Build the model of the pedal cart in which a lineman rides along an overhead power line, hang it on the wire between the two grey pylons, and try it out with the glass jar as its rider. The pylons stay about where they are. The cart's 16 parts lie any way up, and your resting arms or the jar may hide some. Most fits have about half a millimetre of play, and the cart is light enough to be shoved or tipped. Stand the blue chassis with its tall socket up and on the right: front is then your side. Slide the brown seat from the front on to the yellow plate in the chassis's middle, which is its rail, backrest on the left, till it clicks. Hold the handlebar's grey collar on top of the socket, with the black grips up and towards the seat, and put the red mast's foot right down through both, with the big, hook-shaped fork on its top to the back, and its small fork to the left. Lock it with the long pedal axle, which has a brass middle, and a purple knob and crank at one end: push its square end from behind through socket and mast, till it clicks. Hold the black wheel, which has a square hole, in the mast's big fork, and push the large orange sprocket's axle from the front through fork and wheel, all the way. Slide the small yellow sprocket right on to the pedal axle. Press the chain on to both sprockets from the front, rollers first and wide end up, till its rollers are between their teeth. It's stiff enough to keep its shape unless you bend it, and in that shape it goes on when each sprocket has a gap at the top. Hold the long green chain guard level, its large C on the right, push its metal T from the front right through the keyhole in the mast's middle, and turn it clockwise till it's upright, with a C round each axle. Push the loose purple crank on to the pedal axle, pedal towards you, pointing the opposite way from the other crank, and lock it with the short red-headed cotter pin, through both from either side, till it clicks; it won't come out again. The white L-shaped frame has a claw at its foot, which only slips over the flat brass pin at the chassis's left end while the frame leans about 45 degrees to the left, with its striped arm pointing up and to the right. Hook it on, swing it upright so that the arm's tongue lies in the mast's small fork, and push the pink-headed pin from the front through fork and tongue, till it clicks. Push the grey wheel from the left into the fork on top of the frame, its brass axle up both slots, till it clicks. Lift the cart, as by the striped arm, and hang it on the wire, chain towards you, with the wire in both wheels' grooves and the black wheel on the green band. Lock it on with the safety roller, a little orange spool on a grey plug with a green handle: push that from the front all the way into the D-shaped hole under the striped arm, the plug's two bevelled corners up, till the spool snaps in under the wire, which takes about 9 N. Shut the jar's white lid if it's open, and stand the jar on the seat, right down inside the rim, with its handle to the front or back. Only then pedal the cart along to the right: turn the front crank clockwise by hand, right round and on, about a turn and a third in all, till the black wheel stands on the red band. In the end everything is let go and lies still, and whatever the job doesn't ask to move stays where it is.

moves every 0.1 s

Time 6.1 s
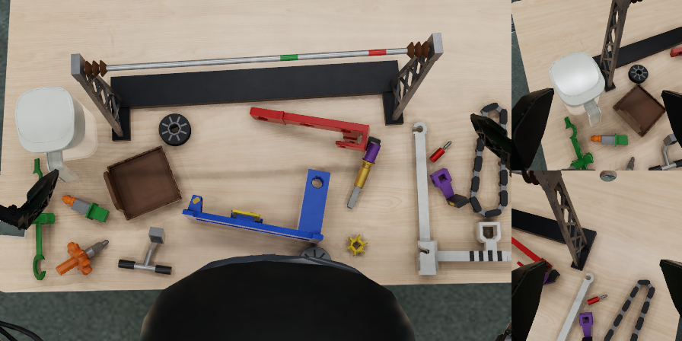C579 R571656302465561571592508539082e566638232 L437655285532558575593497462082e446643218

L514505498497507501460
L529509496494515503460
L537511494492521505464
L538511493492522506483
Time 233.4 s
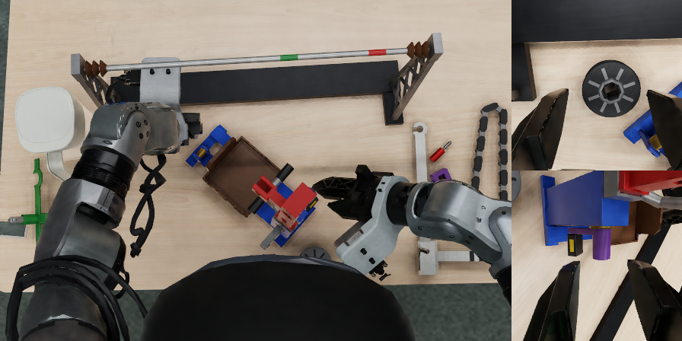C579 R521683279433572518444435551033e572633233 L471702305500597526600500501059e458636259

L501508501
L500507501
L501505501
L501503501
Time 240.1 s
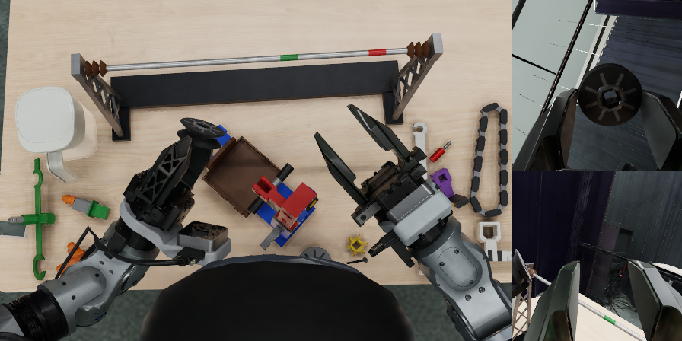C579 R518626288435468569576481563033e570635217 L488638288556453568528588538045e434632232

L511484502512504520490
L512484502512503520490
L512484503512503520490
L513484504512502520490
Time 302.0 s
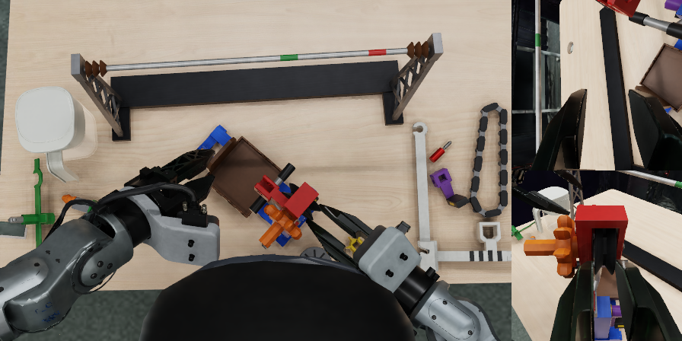C579 R516657271428525564567502574014e574626205 L488660283562555556492575435031e425615232

L498508503512518513500
L498509503512518513500
L497510503511518514500
L498510504510518514500
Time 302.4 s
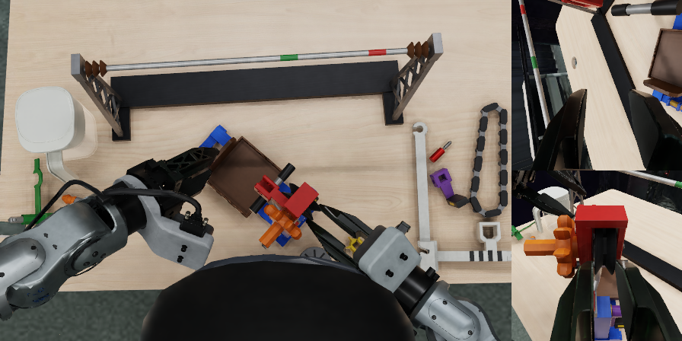C579 R516657271428525564567502574014e574626205 L488662285566556549466581452031e426615235

L498510504510518513500
L497511504510518513500
L496512504509518514500
L497512504509518515500
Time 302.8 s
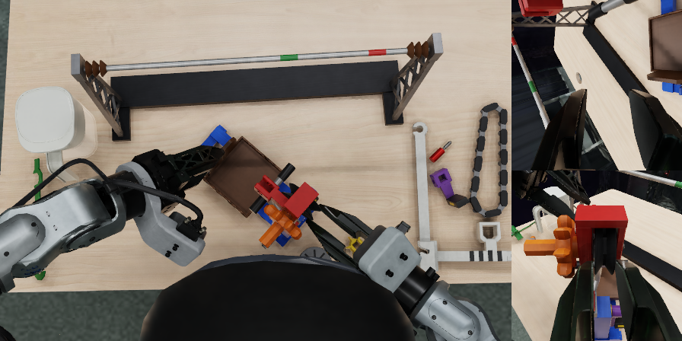C579 R516657271428525564567502574014e574626205 L488665286568560542449580469031e426616238

L496512504508518515500
L496513504508517515500
L495513504508517515500
L495514505508517515500
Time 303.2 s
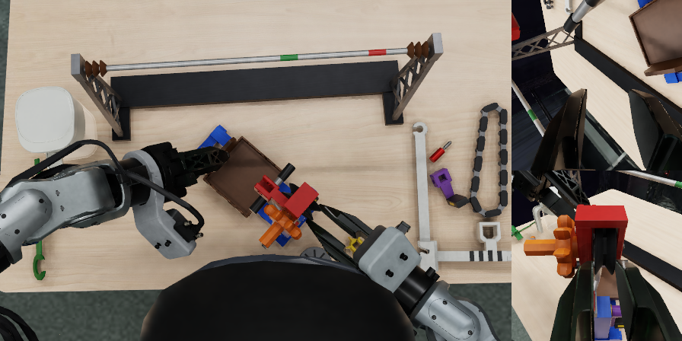C579 R516657271428525564567502574014e574626205 L489669287567567532431572493031e429617243

L495514506507517516500
L495514505507517516500
L494514505507516516500
L493515506507516517500
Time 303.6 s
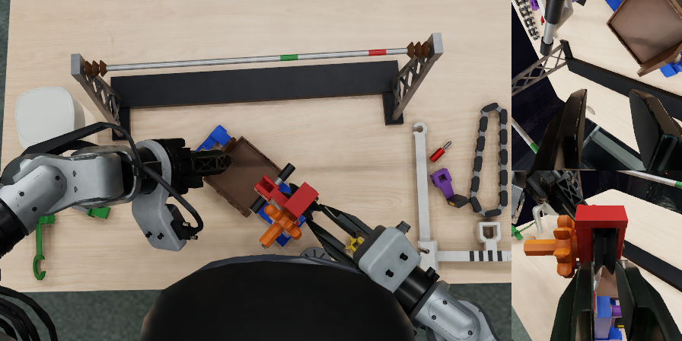C579 R516657271428525564567502574014e574626205 L489673288561575524421560515031e431618249

L494515507507516517500
L494515508507515518500
L493516508506515518500
L493515508506514518500
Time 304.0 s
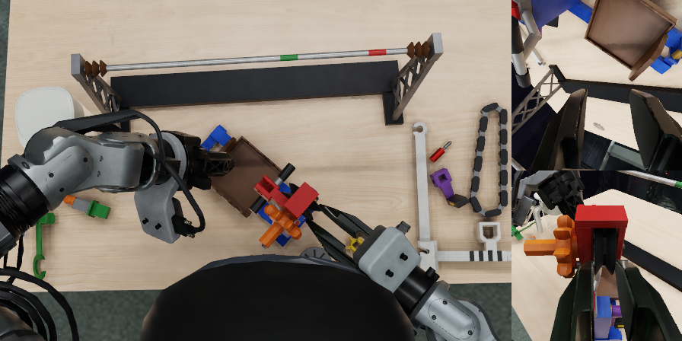C579 R516657271428525564567502574014e574626205 L489678289551584518417543535031e436620254

L492516509507514519500
L492516509507514519500
L493516510507513519500
L492510509505508513500
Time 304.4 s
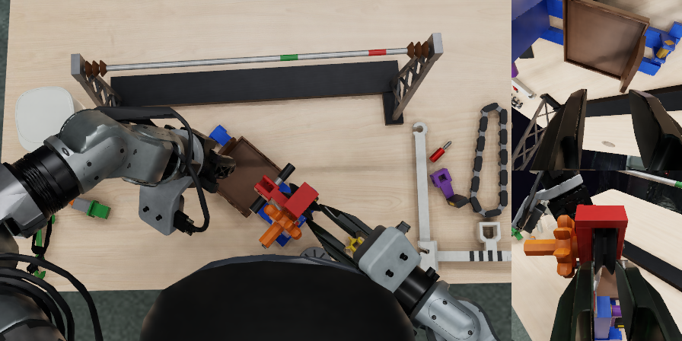C579 R516657271428525564567502574014e574626205 L488684290537592515418524552031e441621260

L492508509505506512500
L493507510506506512500
L496507510506506512500
L495505510505504510500
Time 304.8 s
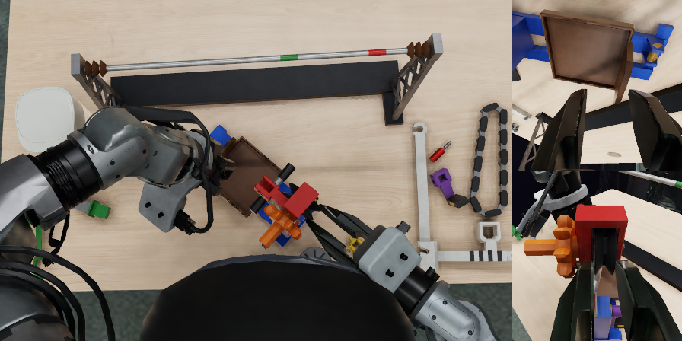C579 R516657271428525564567502574014e574626205 L488687290527595516421513560031e444622262

L495504510505504509500
L495504510505504509500
L495503510504503507500
L495502510504502506500
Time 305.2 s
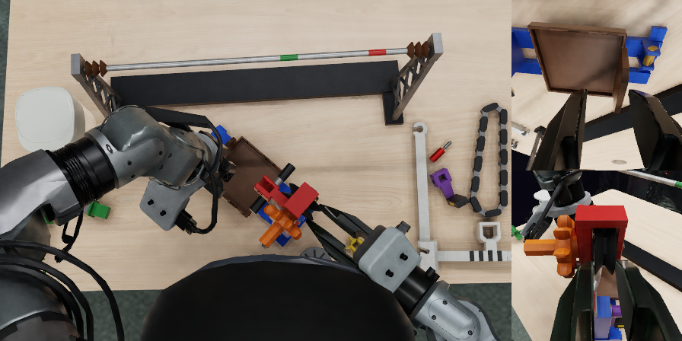C579 R516657271428525564567502574014e574626205 L487690291521596516423506564031e447622263

L496500510504502506500
L497498509504501504500
L497497509503500503500
L497497509503499501500
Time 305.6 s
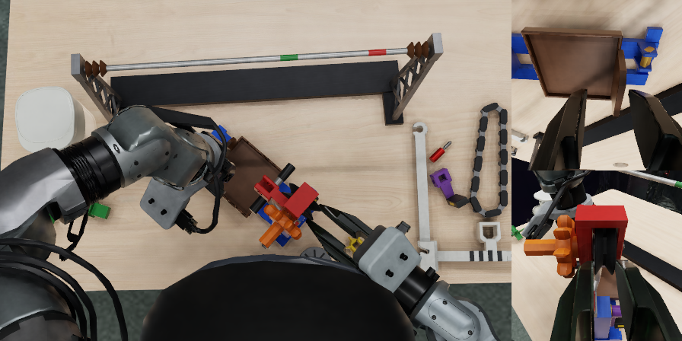C579 R516657271428525565567502574014e574626205 L487690291518597517425503566031e448623264

L497497509503499501500
L497496509503500501500
L497496509503500501500
L497496508503499501500
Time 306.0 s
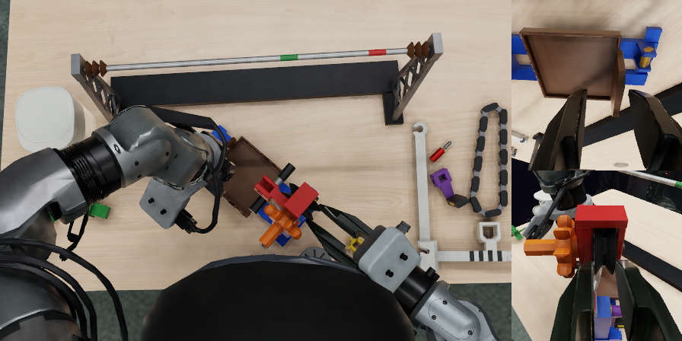C579 R516657271428525565567502574014e574626205 L487691291518597517425502566031e448623264

L497496509503499501500
L497496509503499501500
L498496508
L498496508503499501500
L498496508
L498496508
L498496508
L498496508
L498496508
L498496507
L499497505
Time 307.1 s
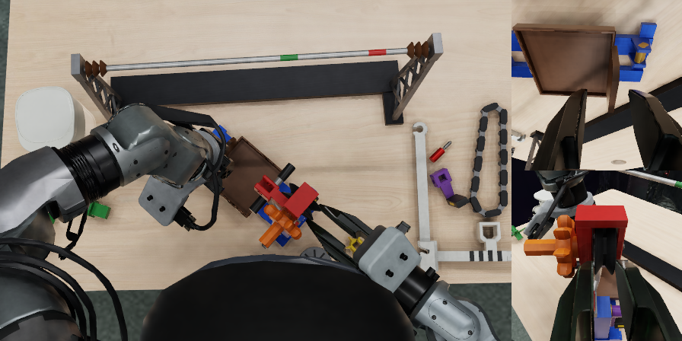C579 R516657271428525565567502574014e574626205 L487690292517597519425501566031e448622264

L499498503
L500499503
L500499503
L500499503
L500498502
L501498502
L501498502
R500500500500500500514 L501499502
R500500500500501500511 L501499502
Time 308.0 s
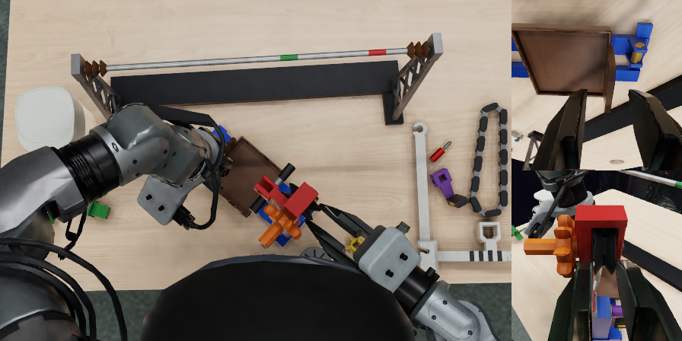C579 R516657271428524565567502574020e574626205 L486690293517597519424500565031e448622264

R500500500500501500508 L501499502
L501499502
R503499496 L501499502
R507498492 L501499502
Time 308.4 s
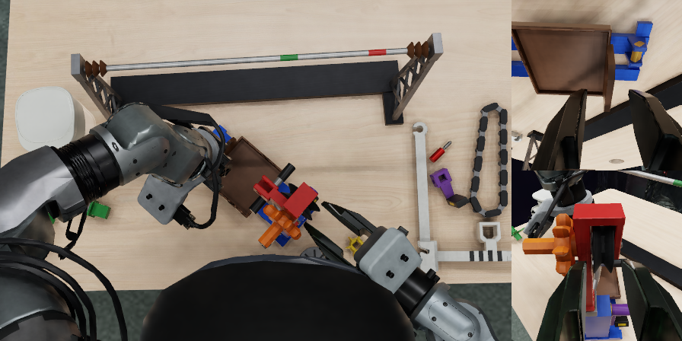C579 R517657270428525565568503573024e574626204 L486690293517597519424500565031e448622264

R510496491
R510495493
R508495495
R507496495
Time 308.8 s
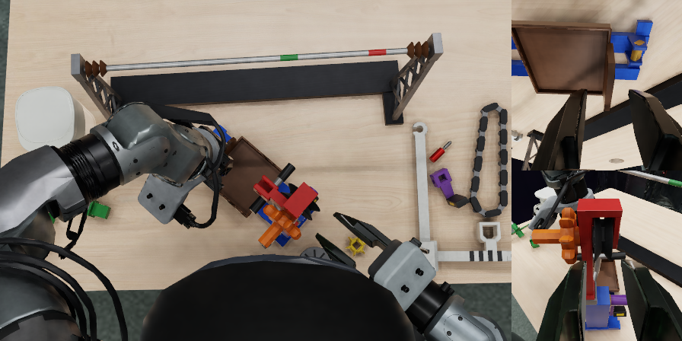C579 R519656267428525565568502574024e575623202 L486690293517597520424500565031e448622264

R506498496
R506498497
R507498496
R508499495
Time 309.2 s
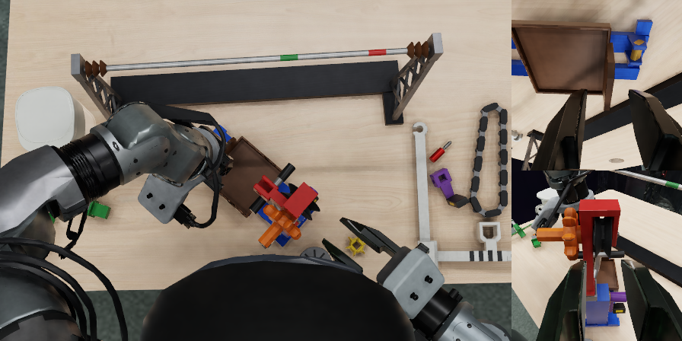C579 R521655266428524565568502574024e575620201 L486690293517597520424500565031e448622264

R506499497
R504500499
R502501500
R502501500
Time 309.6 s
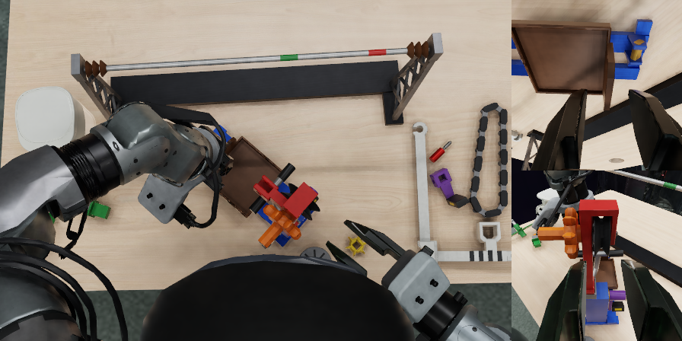C579 R522654265428524565568502574024e576619200 L486690293517597520424500565031e448622264

R502502500
R502502499
R502502499
R502502500
R502502500
R502502500
R502501500
R502501500
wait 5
L501507501
L502514503500501499500
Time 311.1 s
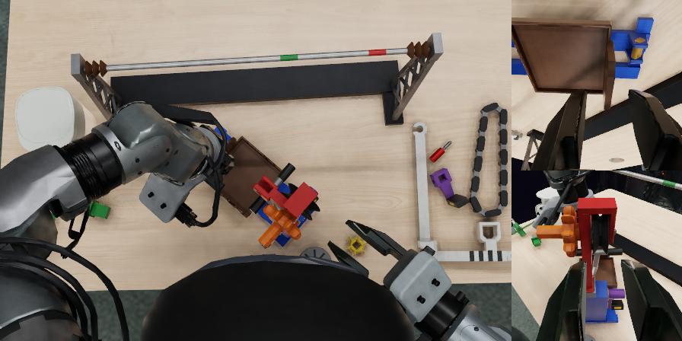C579 R522654265428524565568502574024e576619200 L487690294518596520424500565031e449622264

L501513502
L498515500
L499514499
L499514499
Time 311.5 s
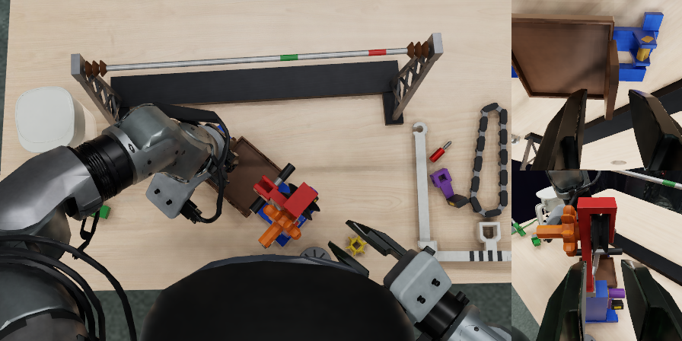C579 R522654265428524565568502574024e576619200 L488694295519596521425501566031e451624265

L498512498
L498512498
L499512498
L498510498
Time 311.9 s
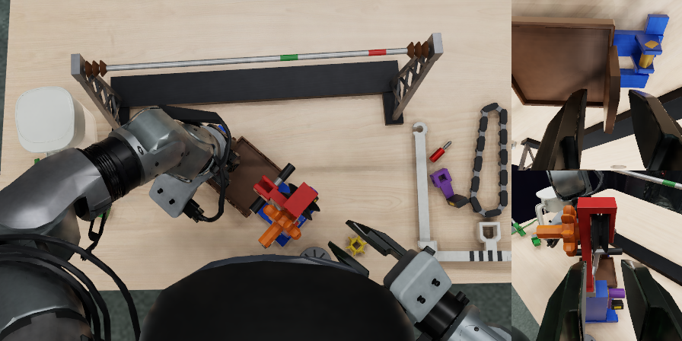C579 R522654265428524565568502574024e576619200 L488697296518596521425500566031e453625265

L498509498e504498503
L498508497e503497503
L499506496
L499504496
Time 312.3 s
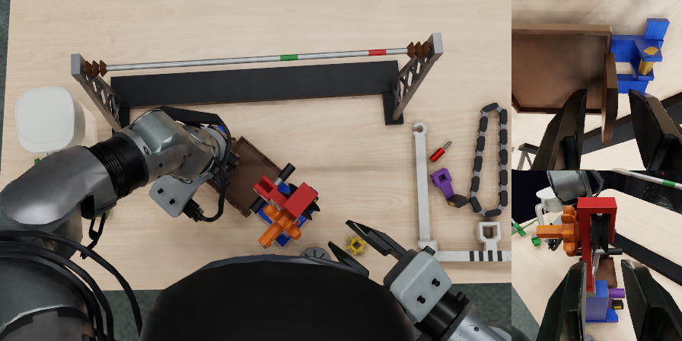C579 R522654265428524565568502574024e576619200 L488699296518596521425499566031e454625266

L499502497499500500468
L499502497499500500468
L500502497499500500482
L499502498499500501495
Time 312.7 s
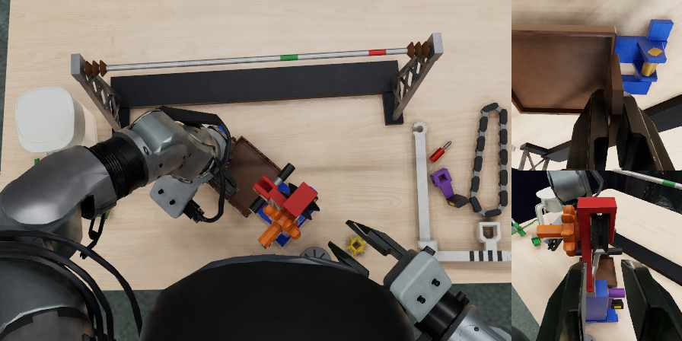C579 R522654265428524565568502574024e576619200 L488699296518596520425500566006e454625266

L499502498499500501495
L499502498499500500495
L499502497
L499502497
L498502498
L498502498
L498502498
L498502498
L498502498
L498502498
